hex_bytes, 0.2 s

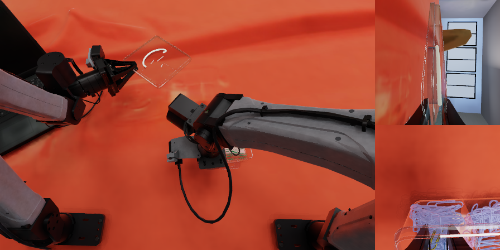R 48 536 139, 1 100 1, -11 -1 99, 17. L -166 452 376, 85 10 52, 8 -100 6, 14. Camera 565, -1 92 40, 100 1 0

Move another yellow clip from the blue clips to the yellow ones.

80C7ED7F0800800800D14800800800800800800EAD
